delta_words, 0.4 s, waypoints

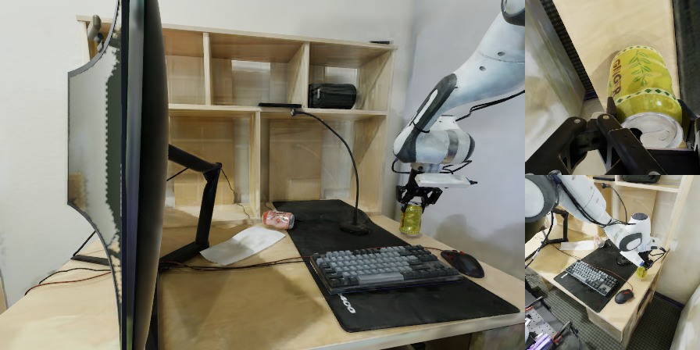R 564 252 756, 5 97 25, -98 0 18, 56. Camera 355, 0 16 99, 100 -1 0

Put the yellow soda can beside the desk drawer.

R right 2 down 12 cw 1 close 40
